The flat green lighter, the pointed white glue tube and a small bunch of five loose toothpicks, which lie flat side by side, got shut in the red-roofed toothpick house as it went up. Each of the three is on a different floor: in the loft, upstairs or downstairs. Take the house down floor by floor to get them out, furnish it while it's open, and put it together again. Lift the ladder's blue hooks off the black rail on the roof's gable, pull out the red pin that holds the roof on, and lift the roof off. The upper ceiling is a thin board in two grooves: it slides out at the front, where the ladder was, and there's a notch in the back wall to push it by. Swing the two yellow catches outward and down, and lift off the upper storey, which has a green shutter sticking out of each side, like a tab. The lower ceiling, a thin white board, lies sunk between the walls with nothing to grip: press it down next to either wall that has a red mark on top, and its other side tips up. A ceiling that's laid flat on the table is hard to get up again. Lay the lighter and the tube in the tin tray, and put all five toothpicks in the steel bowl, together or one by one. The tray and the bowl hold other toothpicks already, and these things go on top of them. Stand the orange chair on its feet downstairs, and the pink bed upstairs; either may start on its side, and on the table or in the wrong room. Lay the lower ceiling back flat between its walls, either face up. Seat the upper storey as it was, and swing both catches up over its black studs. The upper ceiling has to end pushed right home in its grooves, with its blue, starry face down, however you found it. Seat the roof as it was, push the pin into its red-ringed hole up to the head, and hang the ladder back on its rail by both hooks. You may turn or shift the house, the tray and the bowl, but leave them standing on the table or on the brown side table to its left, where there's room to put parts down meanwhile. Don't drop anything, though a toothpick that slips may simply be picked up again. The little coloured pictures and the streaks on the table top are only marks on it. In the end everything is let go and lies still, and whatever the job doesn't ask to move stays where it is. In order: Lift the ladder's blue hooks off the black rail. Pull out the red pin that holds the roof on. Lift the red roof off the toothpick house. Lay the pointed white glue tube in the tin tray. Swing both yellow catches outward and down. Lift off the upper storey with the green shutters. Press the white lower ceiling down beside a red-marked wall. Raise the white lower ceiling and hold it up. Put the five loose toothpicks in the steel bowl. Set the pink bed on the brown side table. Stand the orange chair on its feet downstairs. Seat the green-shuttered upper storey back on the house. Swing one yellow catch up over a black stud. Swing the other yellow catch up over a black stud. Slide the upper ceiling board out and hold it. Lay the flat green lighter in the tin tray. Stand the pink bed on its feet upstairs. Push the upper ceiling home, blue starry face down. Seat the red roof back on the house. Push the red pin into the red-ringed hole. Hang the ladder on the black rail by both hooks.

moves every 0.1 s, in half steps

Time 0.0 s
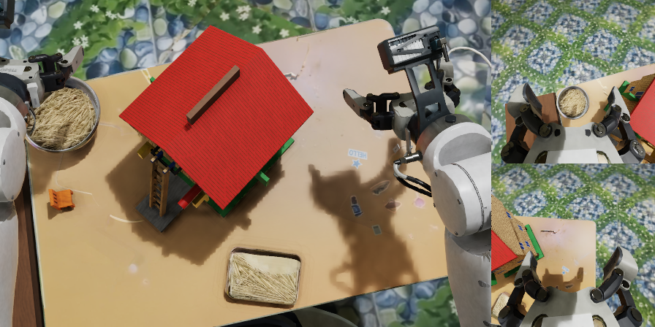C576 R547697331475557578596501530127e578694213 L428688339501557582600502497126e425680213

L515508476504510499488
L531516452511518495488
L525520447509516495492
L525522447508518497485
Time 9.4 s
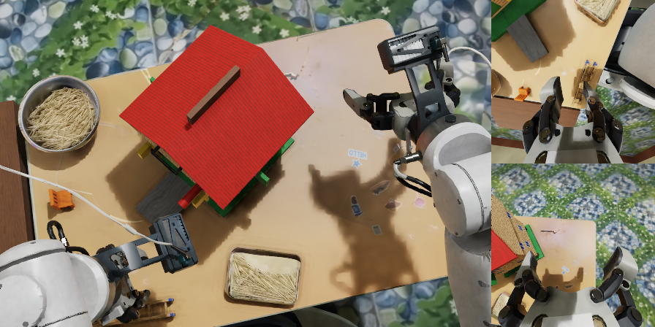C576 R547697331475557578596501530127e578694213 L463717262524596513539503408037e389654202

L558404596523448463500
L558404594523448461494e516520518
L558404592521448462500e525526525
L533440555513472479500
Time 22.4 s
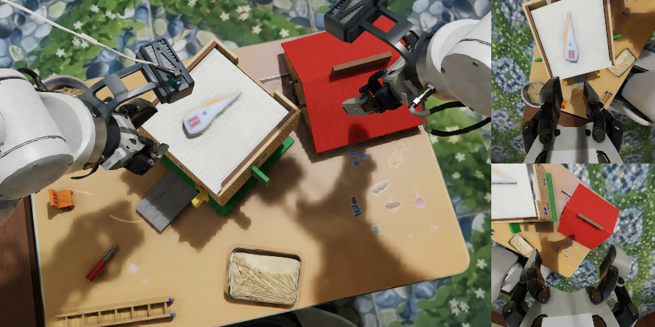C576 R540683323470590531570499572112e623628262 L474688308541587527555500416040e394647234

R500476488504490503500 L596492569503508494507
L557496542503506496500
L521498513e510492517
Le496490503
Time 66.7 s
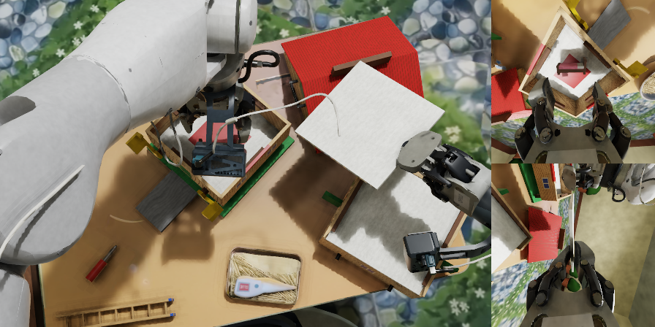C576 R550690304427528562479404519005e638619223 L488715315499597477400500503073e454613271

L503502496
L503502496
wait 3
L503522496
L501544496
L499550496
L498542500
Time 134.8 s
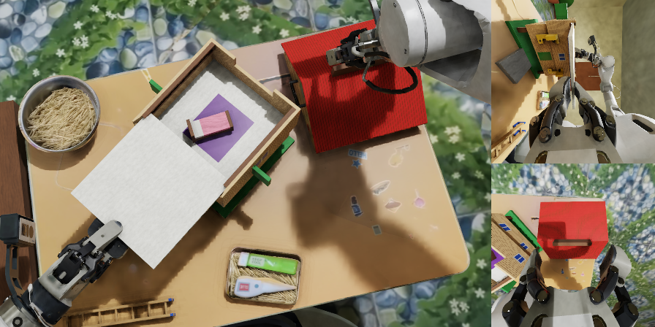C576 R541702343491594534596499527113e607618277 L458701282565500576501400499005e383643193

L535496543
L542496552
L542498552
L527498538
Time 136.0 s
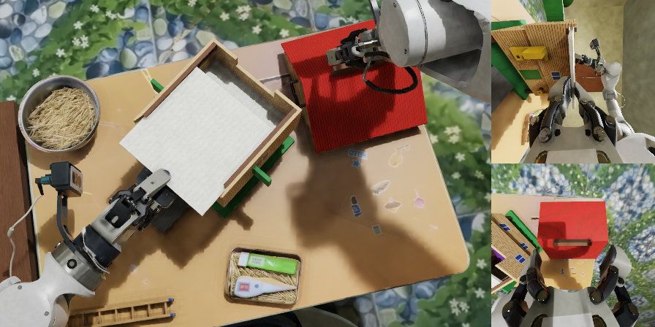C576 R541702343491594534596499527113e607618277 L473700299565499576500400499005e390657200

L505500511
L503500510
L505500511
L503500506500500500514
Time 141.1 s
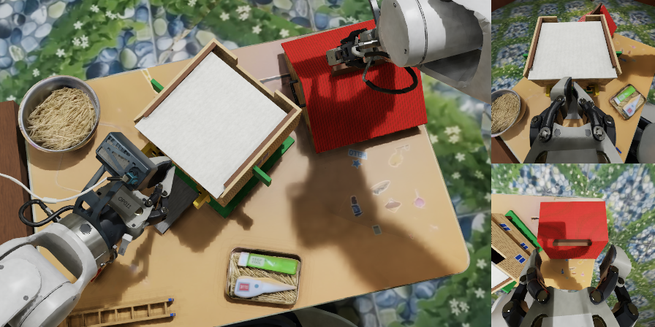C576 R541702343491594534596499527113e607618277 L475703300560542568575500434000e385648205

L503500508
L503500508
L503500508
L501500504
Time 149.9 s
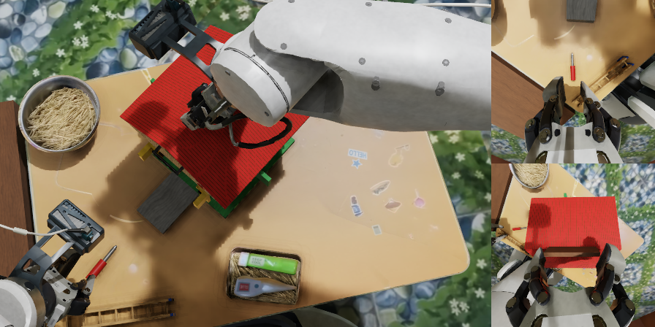C576 R489683318472593525567500574105e582615287 L442724266526590534580500440027e377627196

R502502500500500498513
hold
hold
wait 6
L502524502498498500500
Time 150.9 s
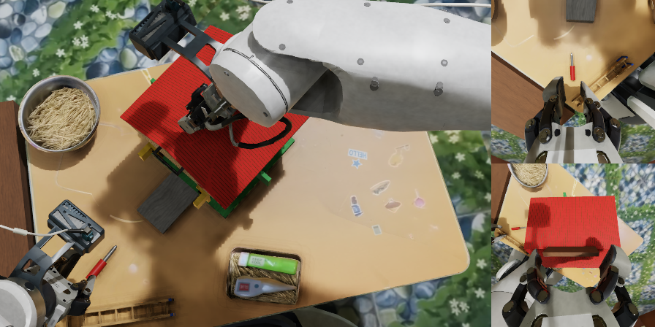C576 R489683318473593525567500574112e582614287 L442724266526590534580500440027e377628196

L503546504498494500500
L501556504
L500552500
L500538500
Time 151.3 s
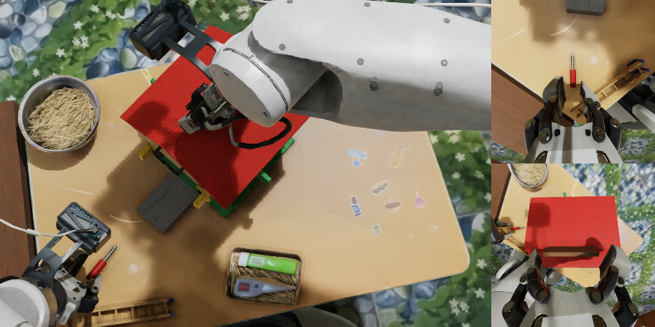C576 R489683318473593525567500574112e582614287 L442733266525591534581500442027e379634197

L500526498
L500514500
L500510500
L502506500500500500473
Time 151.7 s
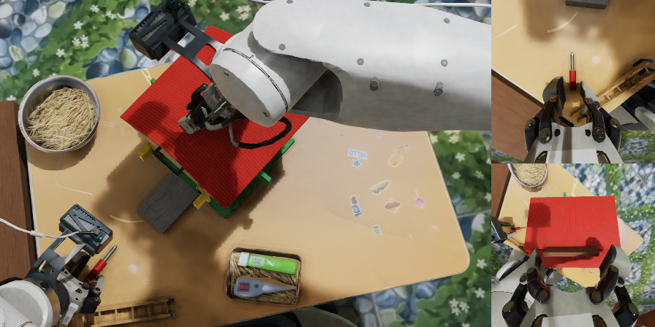C576 R489683318473593525567500574112e582614287 L442736266525591534581499442021e379636198

L502504500500500500473
L500502502500500500484
L500502502500500500489
L500502502500500500489
L500502502500500500489
L500490502
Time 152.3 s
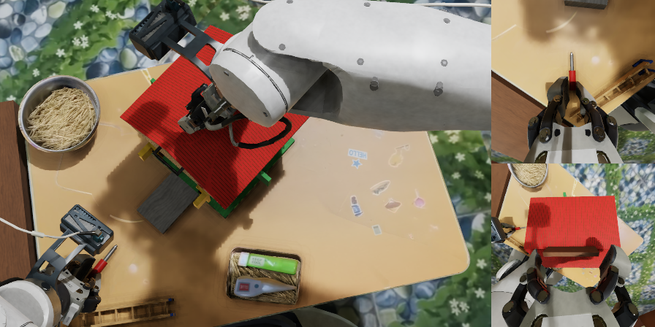C576 R489683318473593525567500574112e582614287 L442736266525591534581499442011e380636198

L500478500
L499456504
L499442506
L499460508
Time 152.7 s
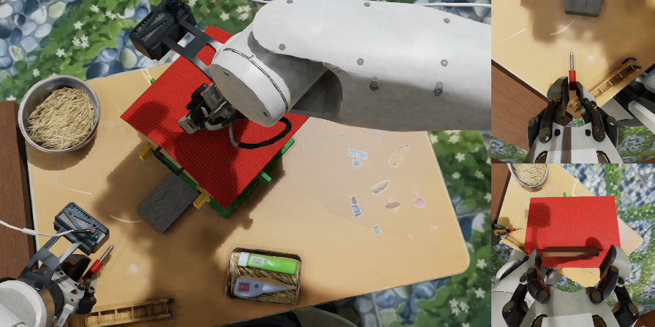C576 R489683318473593525567500574112e582614287 L442729266525591533582499442011e378632197

L499484506
L499498504
L499498504
L499498504
L499498504
L499498504
hold
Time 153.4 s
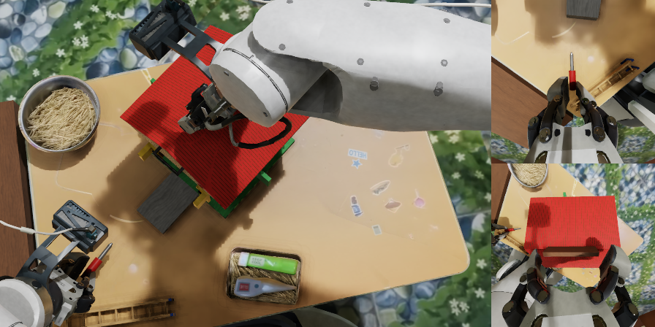C576 R489683318473593525567500574112e582614287 L442728266525591534581499442011e378631197

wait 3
R502468500 L542468522504504499490
R506436501 L585436542506508497490
R544448506503500504500 L614414555511512491490
R586480509503498504500 L612414555511512491490
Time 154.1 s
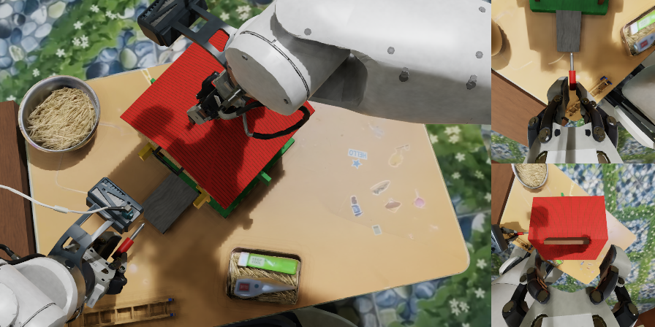C576 R495675318472592526567500574112e589611285 L458716274528589536578500438011e381639204

R618508509504500503500 L612416555509512493490
R626518509504500503500e616540447 L612414555509512493490
R628524507501500504500e613548436 L568446535507506495490
R625524504501500506500 L524478515504502497490e513516512
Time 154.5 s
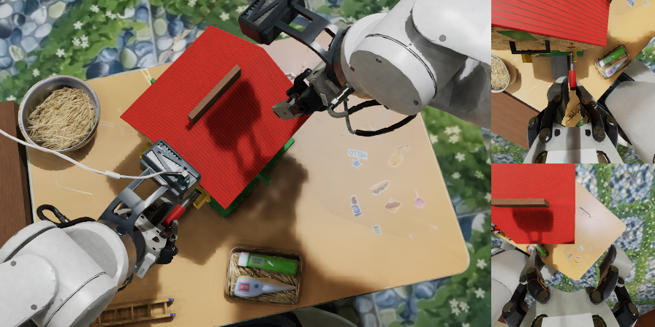C576 R517678321470591528567499575112e609617276 L474704282534586538575500434011e387648216

R626520507
R628524507502500502500
R576514504 L500504498
R524504499e517516480 L500504498
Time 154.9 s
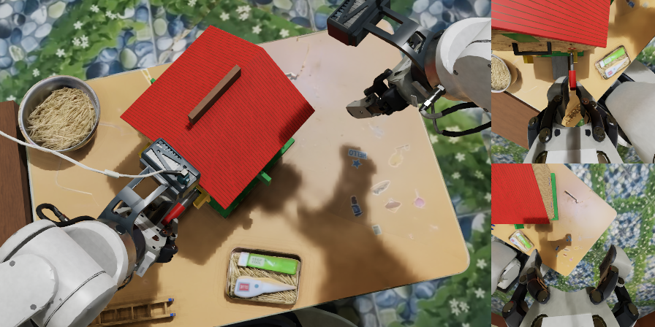C576 R540682323469590530567499574112e624621261 L474703282534586538575500434011e387649215

R497498496e503510496
R498500498
hold
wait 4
L502500502
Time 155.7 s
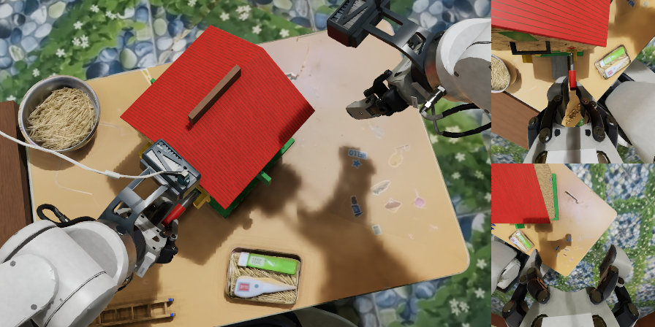C576 R540682322469590529566499575113e624622261 L475704282534586538575500434011e387649215

L503502506500502500490
L505502509
L507500511
L507498509
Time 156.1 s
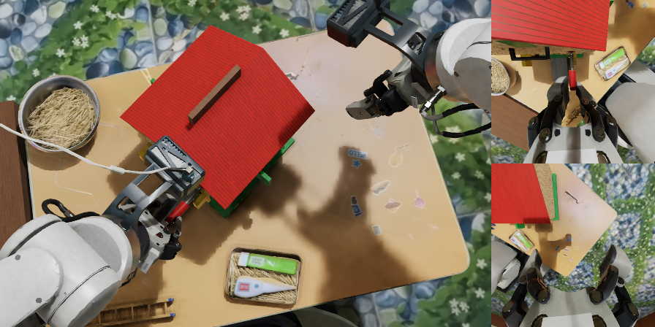C576 R540682322468590529566499575113e624622261 L476704283534586537574500433011e388650216

L505498509
L505498511
L507498511
L509498511
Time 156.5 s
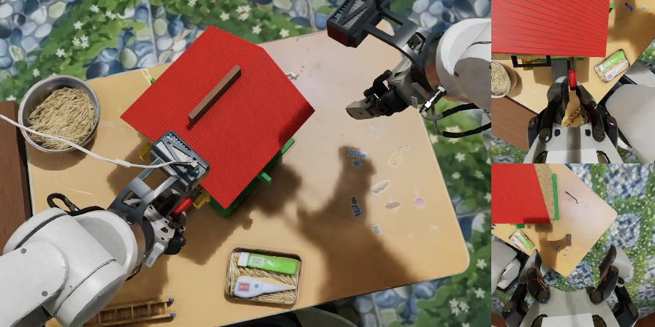C576 R540682322468590529566499575113e624622261 L477704285534586537574500433011e390651218

L508500513
L507500511
L507500511
L508500513
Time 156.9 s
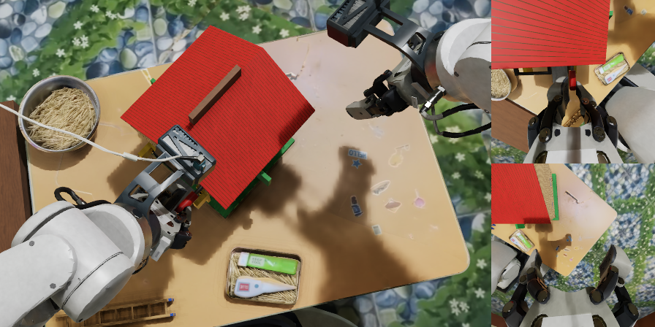C576 R540682322468590529566499575113e624622261 L479704286534586537574500433011e391652220

L506498513
L505498509
L505498509
L505500509
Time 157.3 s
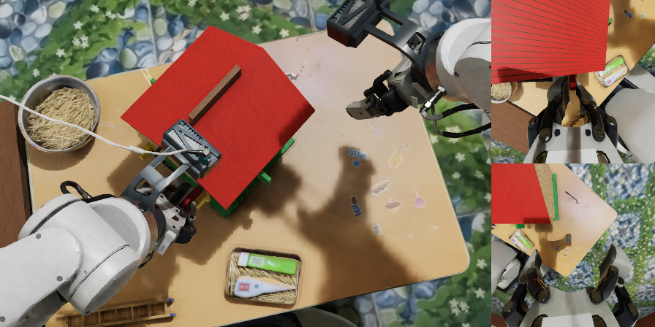C576 R540682322468590529566499575113e624622261 L480704288534586537574500433011e393653222

L503498506
L503498506
L503498506
L501498504
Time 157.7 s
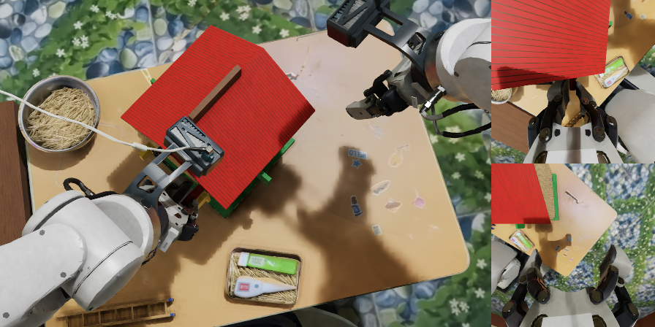C576 R540682322468590529566499575113e624622261 L481704289534586537574500433011e393654223

L500500500
hold
L500498500
L498498498
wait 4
L498498500500500500514
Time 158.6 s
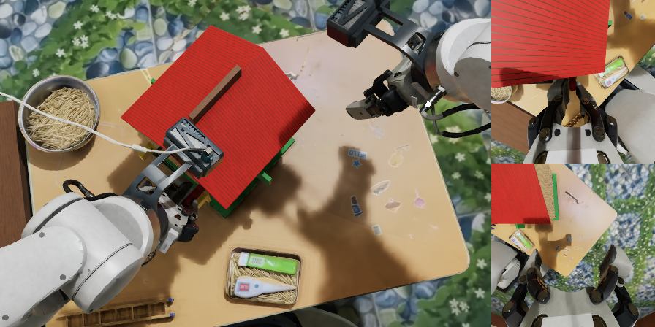C576 R540682322468590529566499575113e624622261 L481704289534586538574500433012e393654223

L498498500500500500513
L500498500500500500511
hold
hold
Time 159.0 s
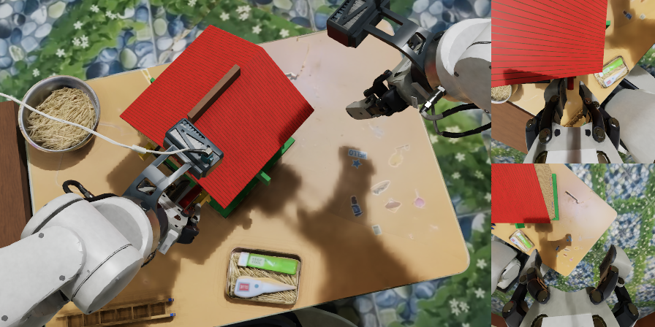C576 R540682322468590529566499575113e624622261 L481704288534586537574500433022e393653222

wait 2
L491496493
L486494486
L486496482
L490496483
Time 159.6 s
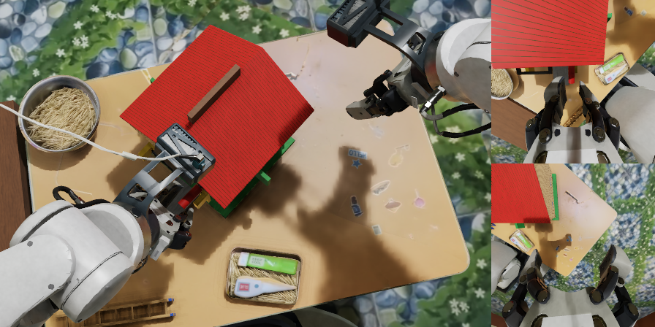C576 R540682322468590529566499575113e624622261 L478703286534586538574500433023e391652220

L490496485
L492496487
L492498487
L492498487
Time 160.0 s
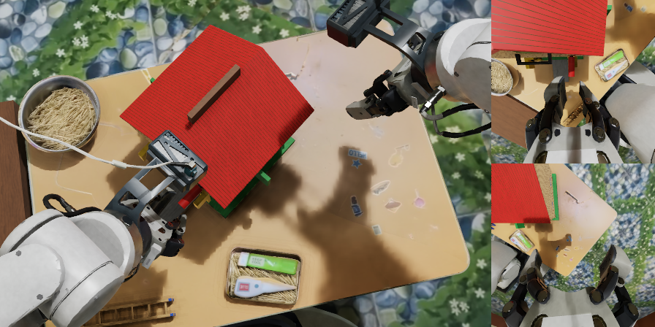C576 R540682322468590529566499575113e624622261 L476702284534586538574500433023e389650218

L495498489
L499498494
hold
hold
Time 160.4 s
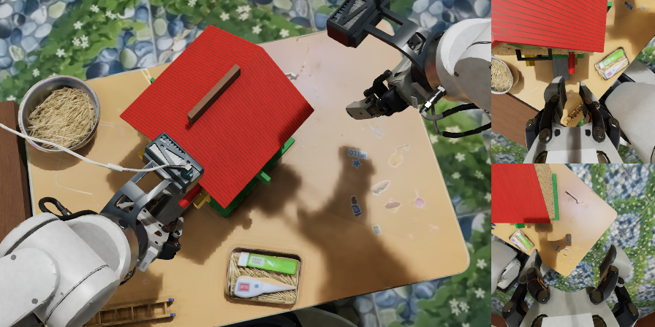C576 R540682322468590529566499575113e624622261 L475702283534586538574500433023e388649217

L503502496
L503502496
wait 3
L499506496498500500492
L497510496498500500492
L495514493500500500494
L495512495
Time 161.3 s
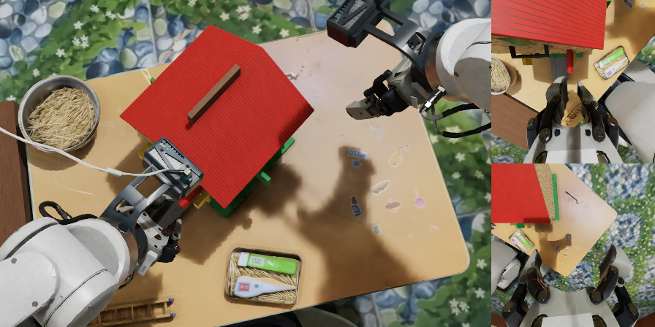C576 R540682322468590529566499575113e624622261 L475704282534586538574500433016e388649215

L495512493500500502493
L497512496500500500493
L497514494498500500495
L495510495
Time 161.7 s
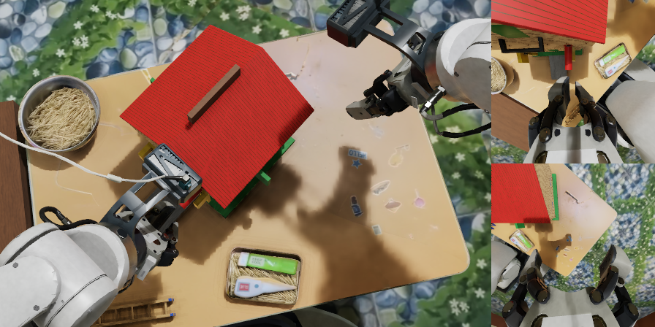C576 R540682322468590529566499575113e624622261 L475706281534586537574499433007e387649214

L496510499
L498514502
L500514502
L502514502500500500493
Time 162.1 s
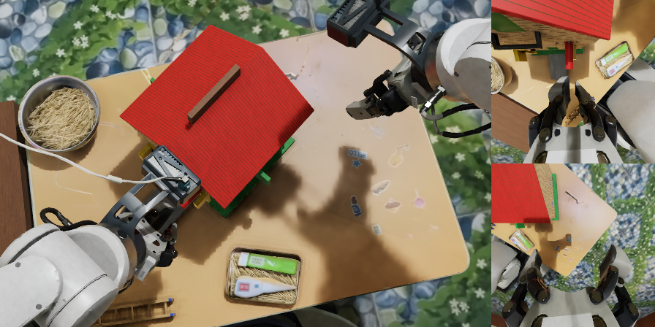C576 R540682322468590529566499575113e624622261 L474708281534586537574500433004e387650214

L503514504500500500493
L504516503
L505508505
L505504505
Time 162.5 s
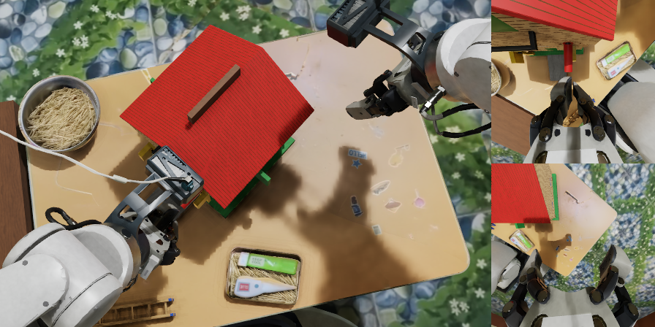C576 R540682322468590529566499575113e624622261 L475710282534586537574499433000e388651214

L503502506
L503500506
L503500506
L505500509
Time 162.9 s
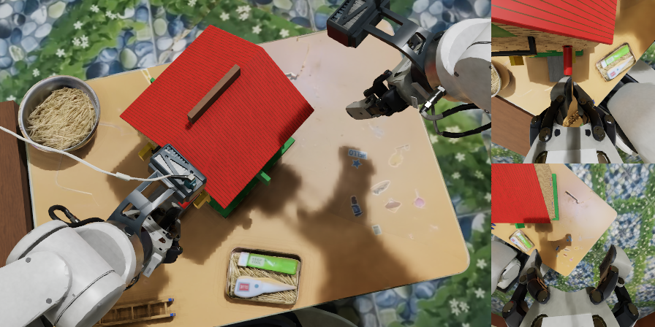C576 R540682322468590529566499575113e624622261 L476710282534586537574499433000e389651215

L503500508
L503500508
L503500506
L503498504
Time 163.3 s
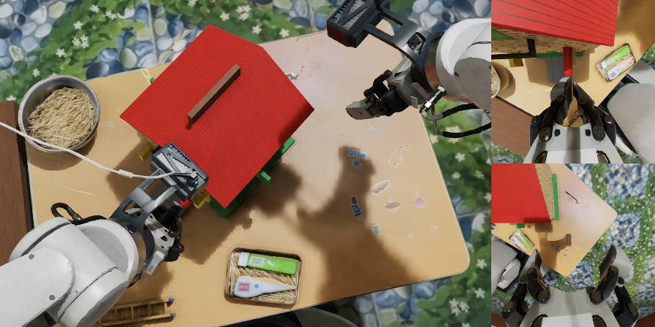C576 R540682322468590529566499575113e624622261 L476710283534587536574499433000e389652216

L500500500
hold
hold
hold
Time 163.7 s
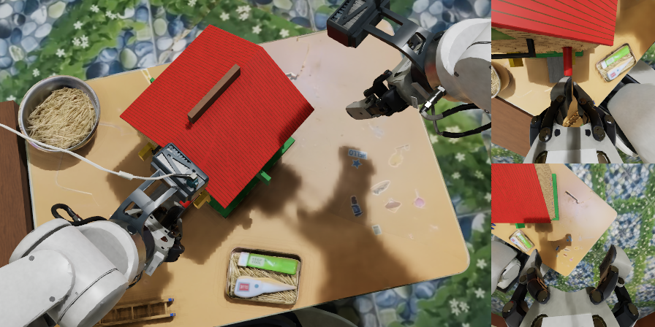C576 R540682322468590529566499575113e624622261 L476710283534586537574499433000e389651215

hold
L483504478497506504514
L464508455495512507507
L451524431489532519514
L448538419484550528509
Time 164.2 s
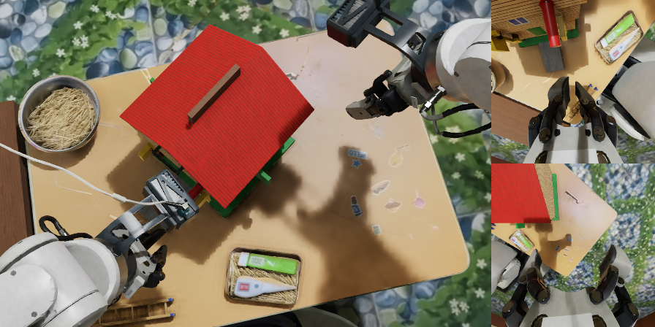C576 R540682322468590529566499575113e624622261 L469714272531591526561502421011e385646212

L444542418482556532522
L444540420484556532516
L442540422483556534524
L444540418481558534516
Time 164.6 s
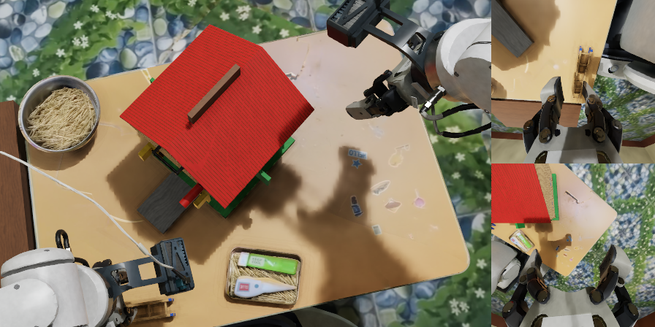C576 R540682322468590529566499575113e624622261 L457723254514599504523501403039e383643211

L470524454489532519509
L494508487497508504500
hold
hold
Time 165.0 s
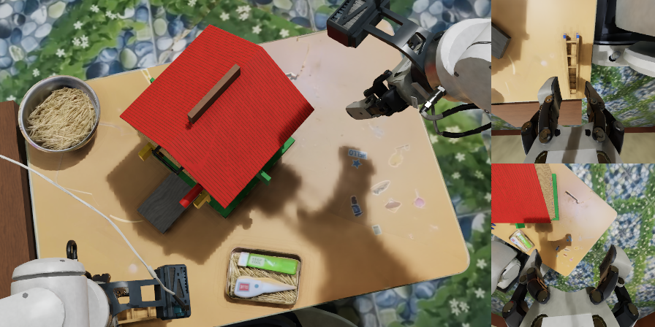C576 R540682322468590529566499575113e624622261 L455725250510600500514499401044e383643212

hold
L502522502
L506546503
L506554497
L503550494
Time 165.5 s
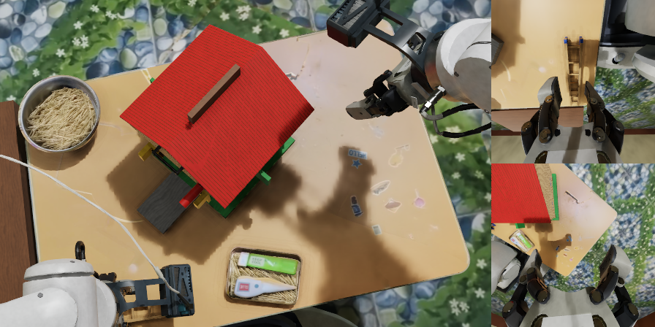C576 R540682322468590529566499575113e624622261 L456732252510600501514500401044e385646212

L501536496
L501524494
L502514498
L502510498
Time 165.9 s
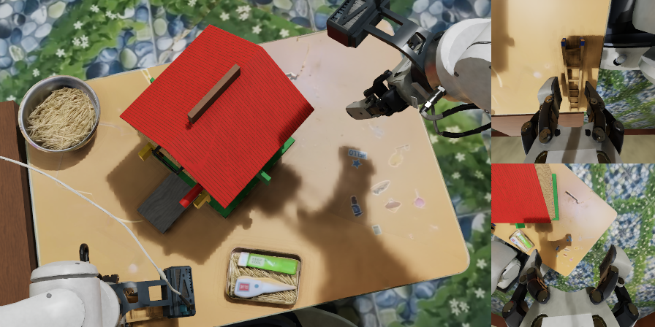C576 R540682322468590529566499575113e624622261 L455737251509600501514500401044e386648212

L502504498500500500471
L503502496500500500471
L502502498500500500481
L502500498498500500489
